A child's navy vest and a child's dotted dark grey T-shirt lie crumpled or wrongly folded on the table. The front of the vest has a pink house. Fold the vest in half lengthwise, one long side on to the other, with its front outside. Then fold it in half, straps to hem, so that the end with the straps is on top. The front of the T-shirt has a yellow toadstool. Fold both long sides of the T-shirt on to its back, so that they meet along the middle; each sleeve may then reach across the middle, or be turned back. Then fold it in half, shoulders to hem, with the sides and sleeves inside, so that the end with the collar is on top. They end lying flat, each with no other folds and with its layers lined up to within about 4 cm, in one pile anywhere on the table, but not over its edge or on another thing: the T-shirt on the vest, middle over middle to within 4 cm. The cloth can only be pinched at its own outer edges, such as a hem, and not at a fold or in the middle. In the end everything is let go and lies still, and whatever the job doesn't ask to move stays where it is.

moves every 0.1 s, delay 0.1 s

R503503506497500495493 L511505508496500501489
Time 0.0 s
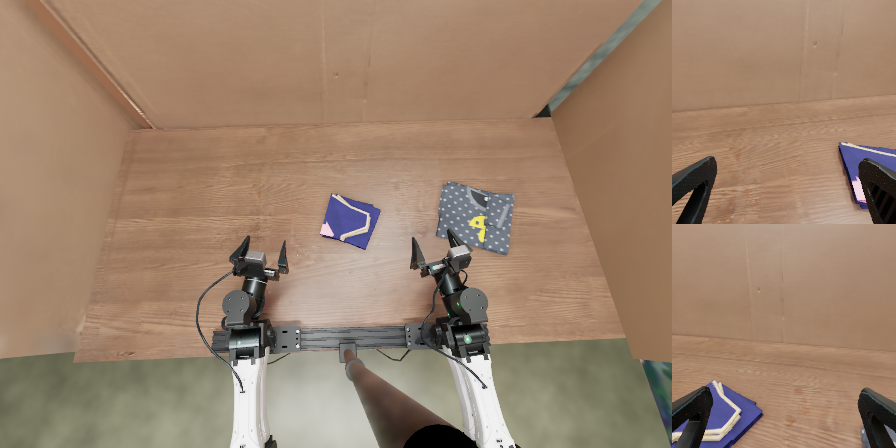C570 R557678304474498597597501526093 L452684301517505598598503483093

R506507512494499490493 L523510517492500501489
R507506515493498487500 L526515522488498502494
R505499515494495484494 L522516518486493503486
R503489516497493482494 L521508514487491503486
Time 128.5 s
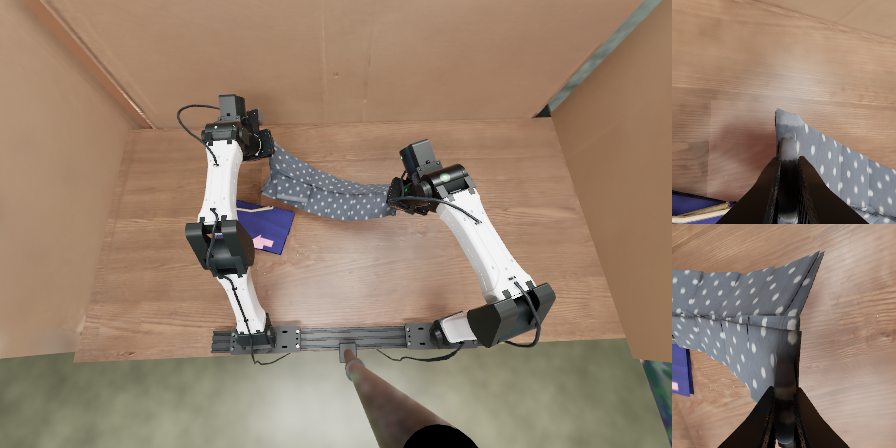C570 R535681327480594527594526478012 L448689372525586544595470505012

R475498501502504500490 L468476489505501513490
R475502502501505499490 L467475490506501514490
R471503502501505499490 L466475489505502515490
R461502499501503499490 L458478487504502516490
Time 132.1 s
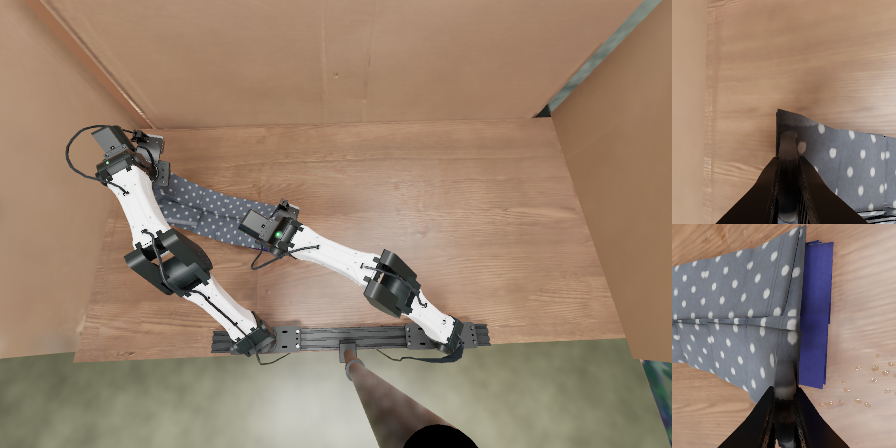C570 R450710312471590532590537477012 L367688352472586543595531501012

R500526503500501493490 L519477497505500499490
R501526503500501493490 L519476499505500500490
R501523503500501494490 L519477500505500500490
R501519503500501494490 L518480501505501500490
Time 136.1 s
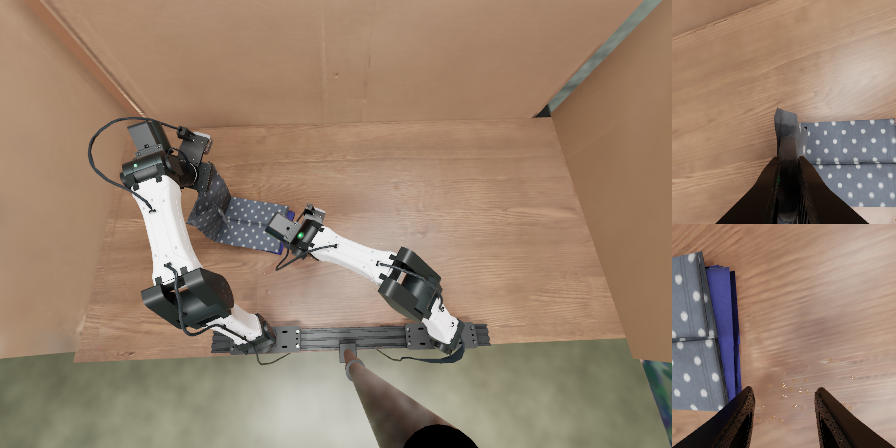C570 R472716312485594531594524475039 L412672343501587550596513474012

R549485499499498501500 L535506487500505507490
R537485500 L524502490500503506490
R537485499499498502500 L520507490501501506490
R540488498499497502500 L520515491502499508490
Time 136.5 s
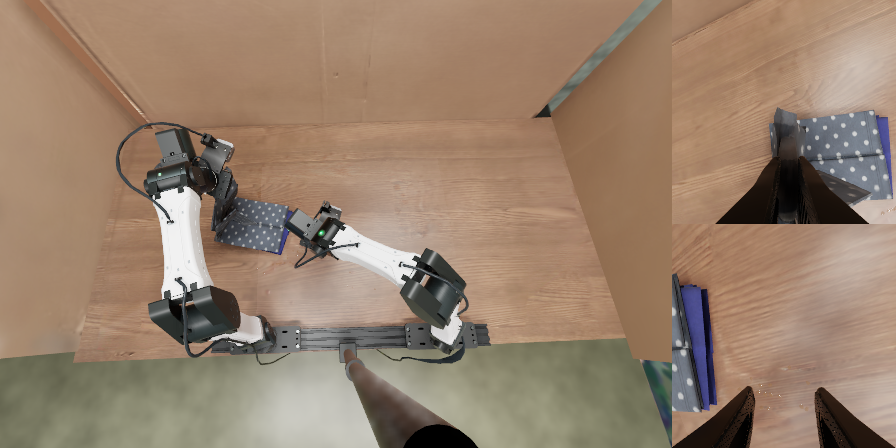C570 R484714312485594531594524475039 L423673340501586551593518467012

R549489498499498502500 L527522488501499509490
R537488499499498502500 L518516489500498507490
R537488498499497502500 L513518489501497508490
R540491496499497502500 L513523491502497509490
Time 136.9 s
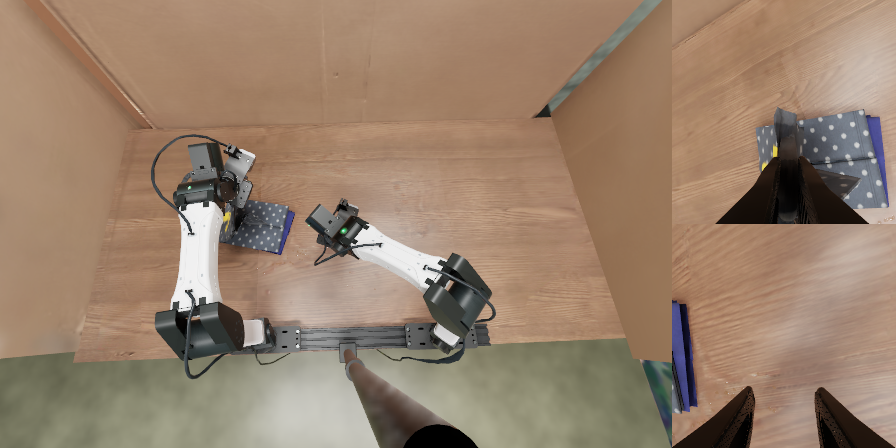C570 R495712313484594531594524474039 L432679338497585553590526465012

R549491496499497501500 L518531489501498510490
R536491497500497502500 L511523491500497508490
R535491496500497502500 L508524490501496509490
R539493495499497502500 L510524492504497511490
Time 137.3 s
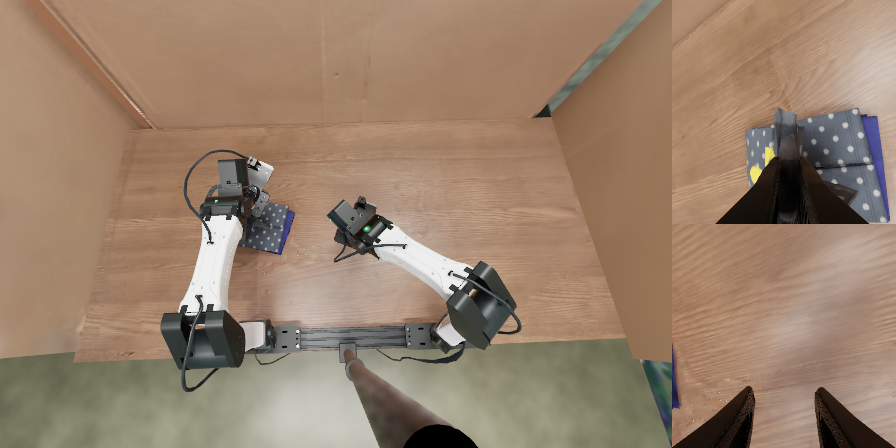C570 R507710314484594531594524474039 L439687337491583555587533464012

R547493495499497501500 L516530489503498513490
R535493495499497502500 L508524490501497511490
R534494493499496501500 L504522491502497512490
R539497491498496501500 L504521493504497514490
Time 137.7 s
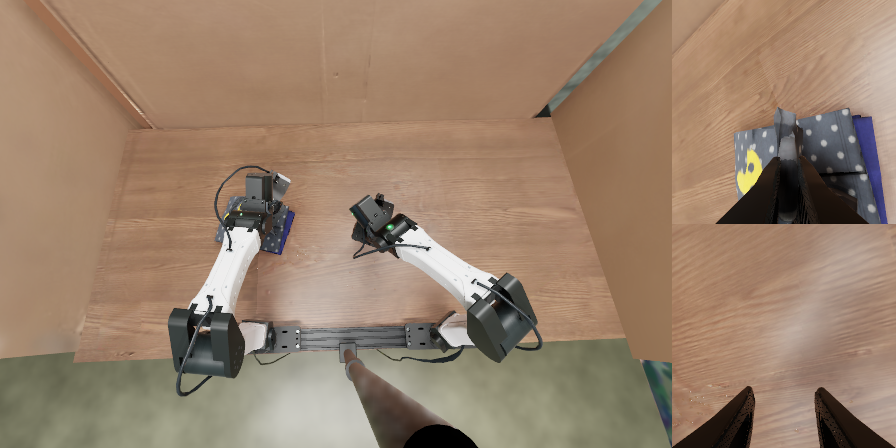C570 R518708315483593532593526474039 L446695335484579559582544464012

R548496491498497501500 L509526491504498515490
R535496491498496501500 L503520490502497512490
R530497490498495501500 L498520489500497512490
R528499489498495501500 L496516493501496512490
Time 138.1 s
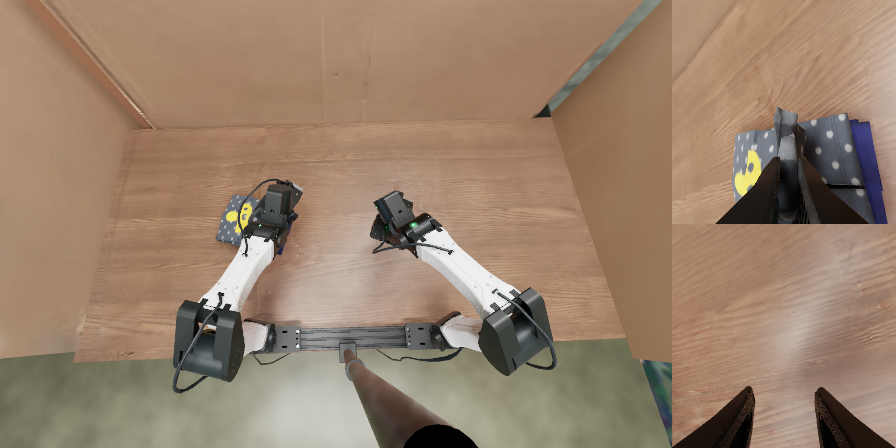C570 R530706316484593532593525473039 L451701334477573564576555465012

R531499489498496501500 L498514495502497512490
R526498489499496502500 L496516494500497512490
R521499489499496502500 L495516494499498511490
R517501488498496502500 L495514495499498510490
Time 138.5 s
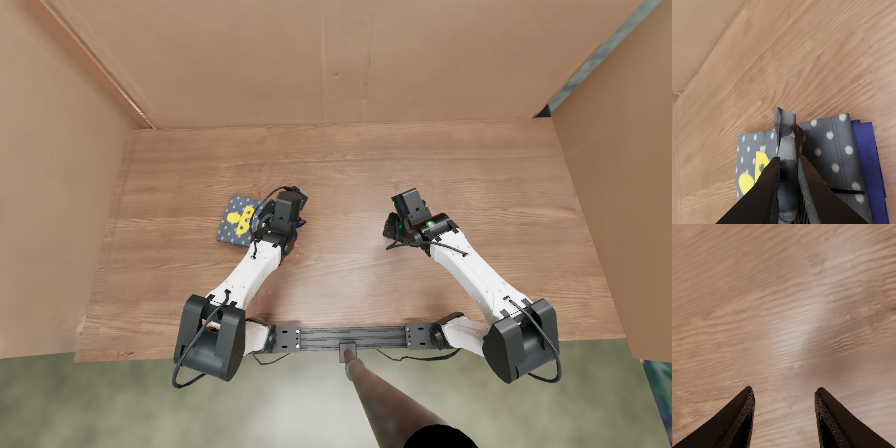C570 R539705316484593532593525474039 L452703333471568568572562469012

R514501488498496502500 L495512495499498509490
R510502488498497502500 L495513495499499511490
R506501488498497502500 L496514495500499513490
R504502488498498502500 L496516494500500515490
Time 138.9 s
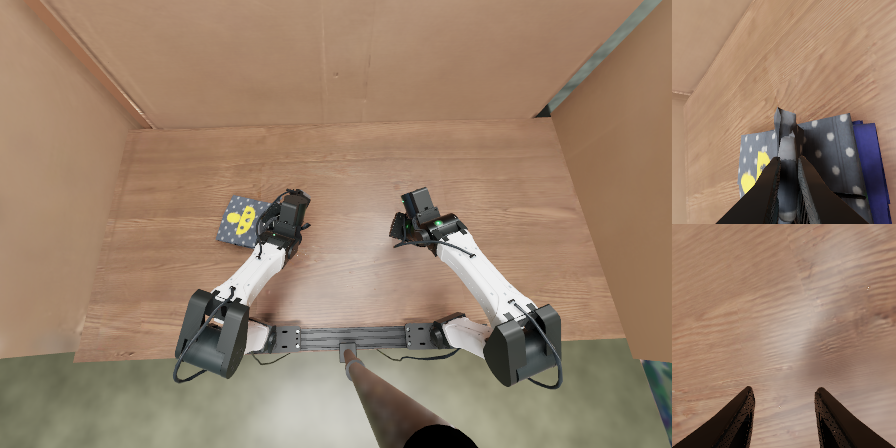C570 R542705316483593532594525475039 L453704333467564570568567471012

R504502489498498502500 L495517494500499516490
R504501489 L493514494499499514490
R504501489 L492511494498498511490
R502501492 L492508494497498508490
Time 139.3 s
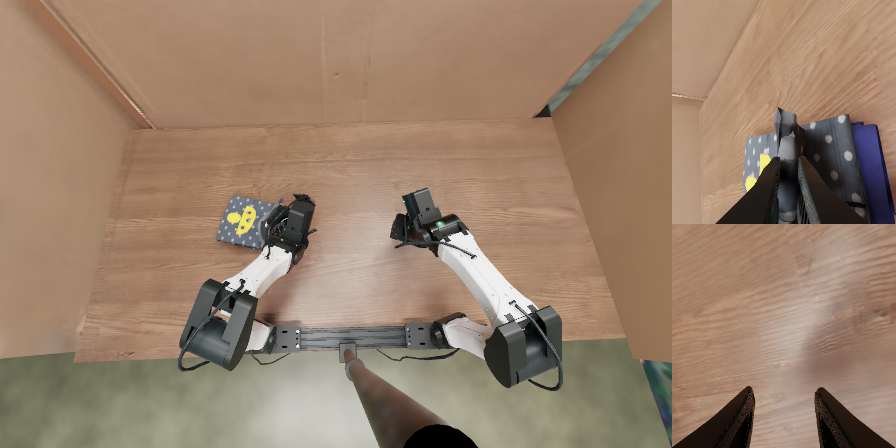C570 R543705315483594531594525476039 L454707333462558572561574473012

R501501495 L493507495498498506490
R500501497 L494508495497499505490
L494508495497499505490
L496506497498499504490
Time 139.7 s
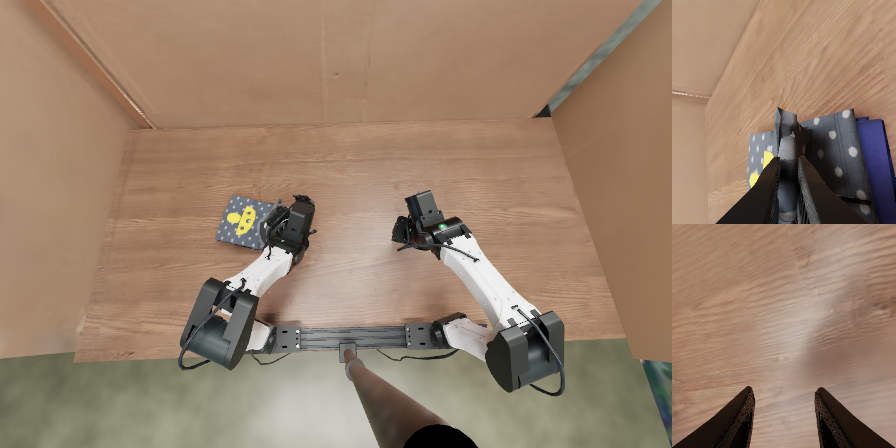C570 R543705313481594530594526477039 L453707332460557572559576473012

L497504498499499503490
L498502499
hold
hold
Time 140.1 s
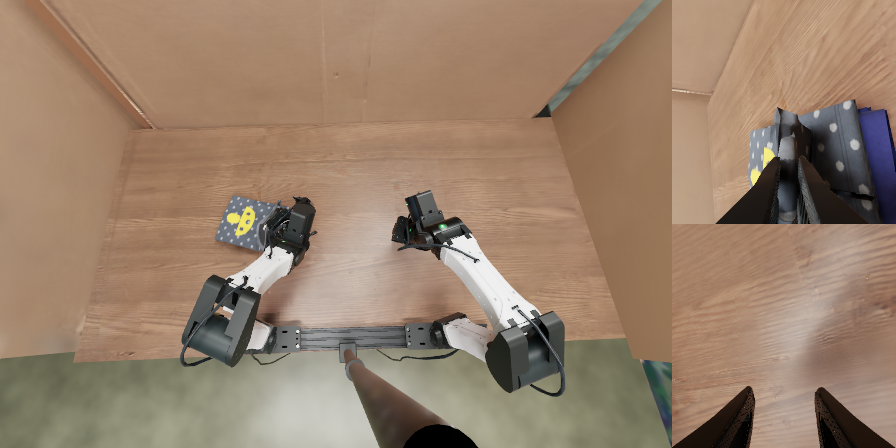C570 R543705313481594530594527477039 L452709331457557571557577472012

hold
hold
L501500500500500499529
L500500500500500499529
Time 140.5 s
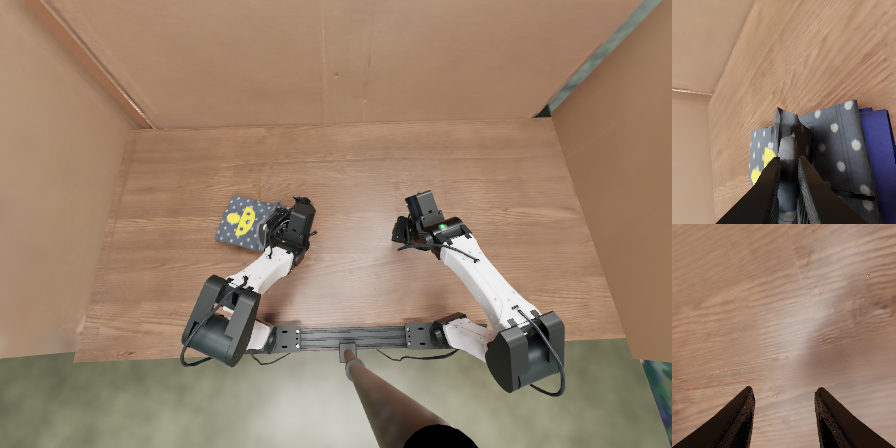C570 R543705313481594530594527477039 L452708331457556571557578472015

L501500500500500499520
hold
hold
hold
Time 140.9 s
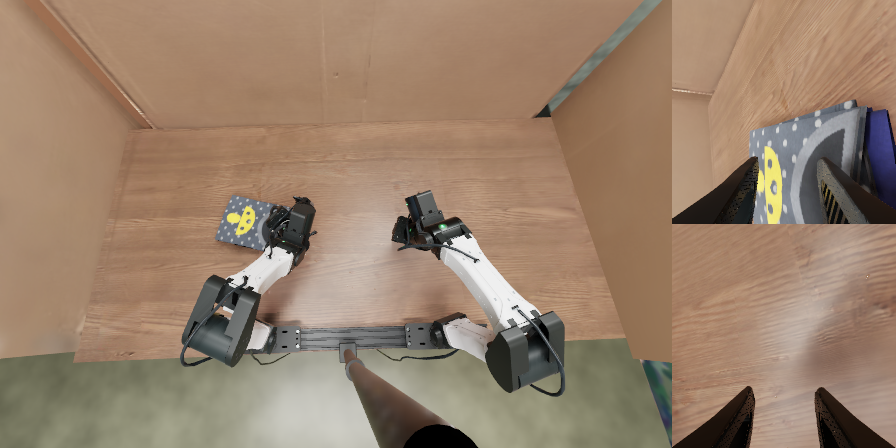C570 R543705313481594530594527477039 L452708331457556571557578472039

L504489493498500496500
L508479487497500493500
L511461494499500484500
L513446508502499476500
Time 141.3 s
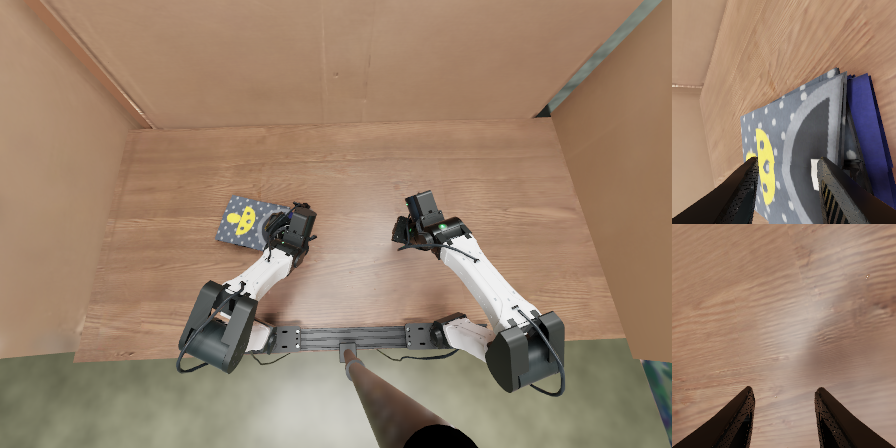C570 R543705313481594530594527477039 L452710325457564564556575463039

L524455507503498477500
L534471498501497481500
L538485490499497485500
L542487489500497487500
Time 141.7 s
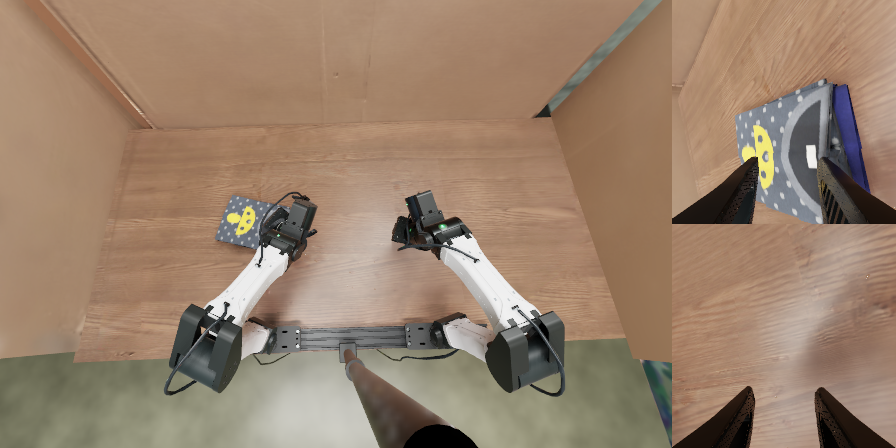C570 R543705313481594530594527477039 L458701323466573559566563459039

L542488490500495487500
L540490489499494489500
L540490489499494489500
L540490489499494488500
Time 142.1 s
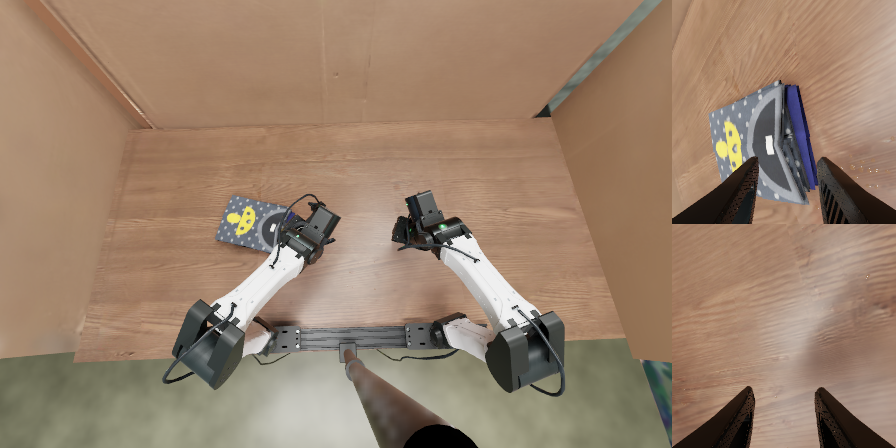C570 R543705313481594530594527477039 L470701316471579554570556455039

L538491489499494489500
L528491494500494490500
L525492496500494491500
L522491497500495492500
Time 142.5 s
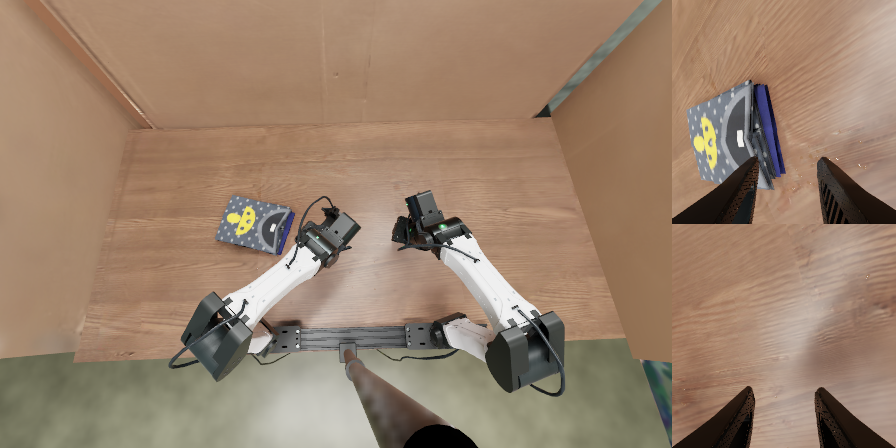C570 R543705313481594530594527477039 L479701311474583550574550455039

L523492496500496492500
L521492497500497493500
L518492498500497494500
L516492499500497494500
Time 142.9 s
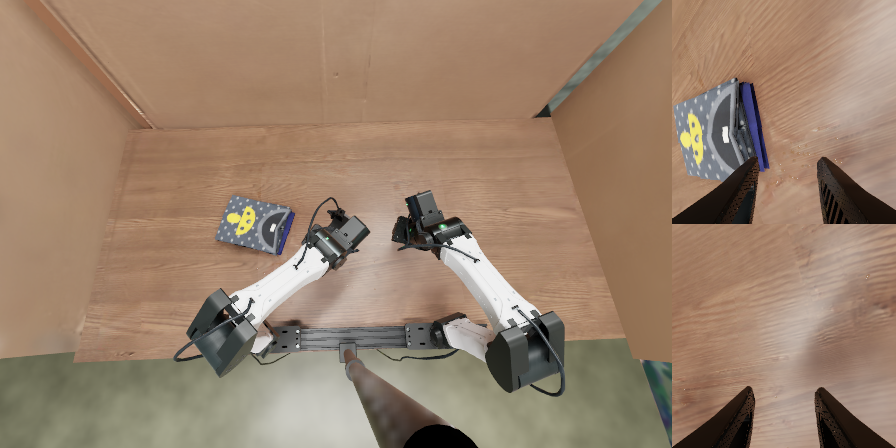C570 R543705313481594530594527477039 L484701308476585547576547455039

L515492500500497495500
L515492500500498495500
L515492500500498495500
L513492500500498495500
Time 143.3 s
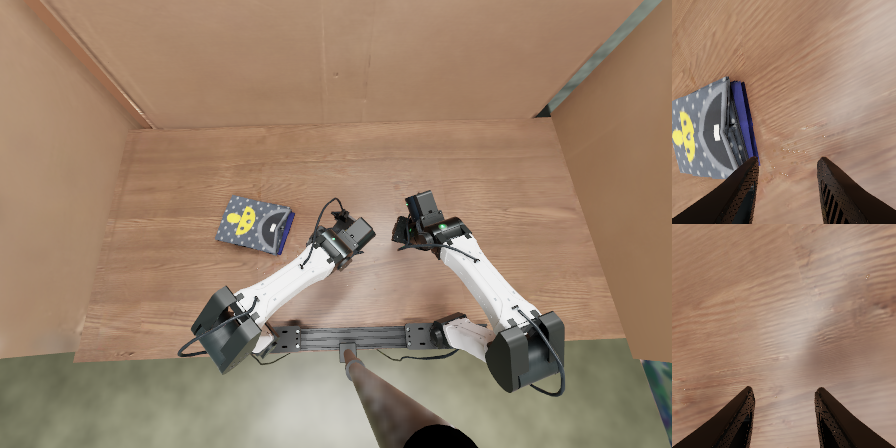C570 R543705313481594530594527477039 L487701307477586546578545456039

L511492502501498496500
L508492503501499496500
L507492503501499497500
L506492504501499497500
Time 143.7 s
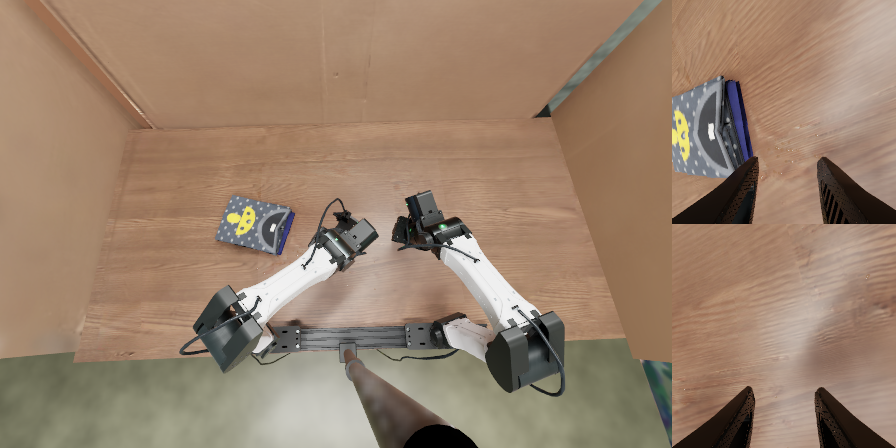C570 R543705313481594530594527477039 L489702306477586545578543456039

L506491504502499497500
L505493503
L503496502
L501498501
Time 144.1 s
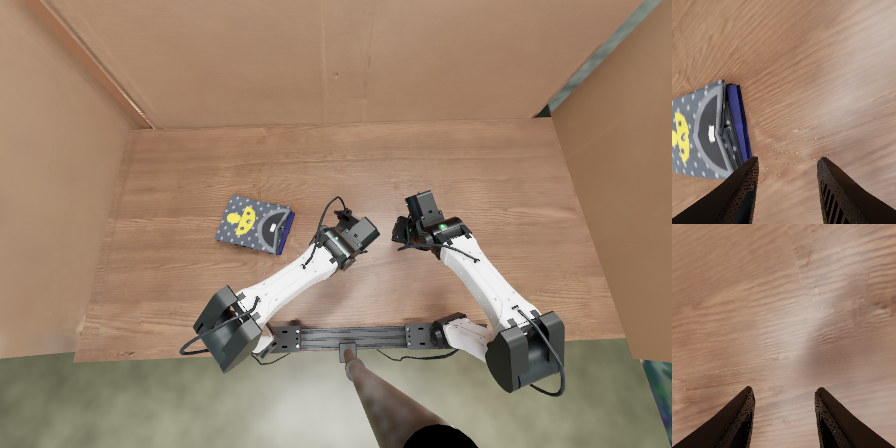C570 R543705313481594530594527477039 L490700307479586546580542457039

hold
hold
hold
hold
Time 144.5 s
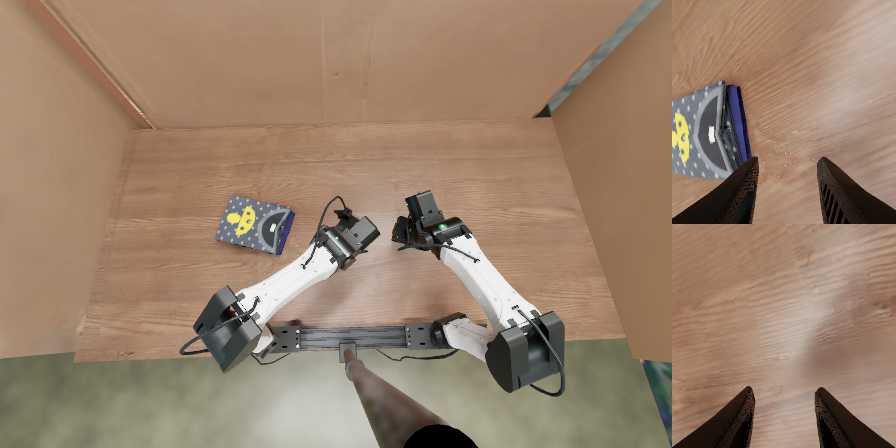C570 R543705313481594530594527477039 L490700307479586546580542457039

hold
hold
hold
hold
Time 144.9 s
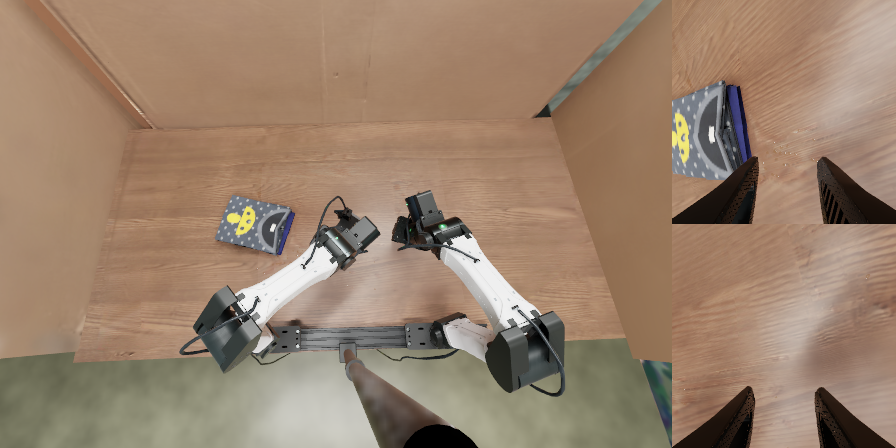C570 R543705313481594530594527477039 L490700307479586546580542457039

hold
hold
hold
hold
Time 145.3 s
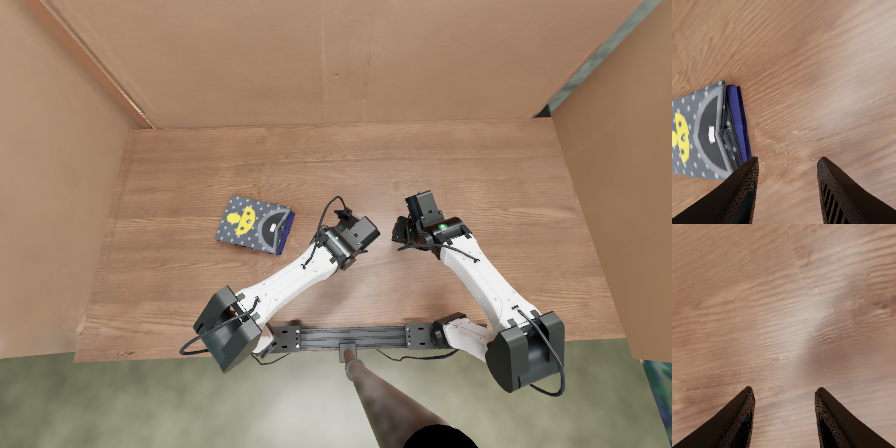C570 R543705313481594530594527477039 L490700307479586546580542457039

done
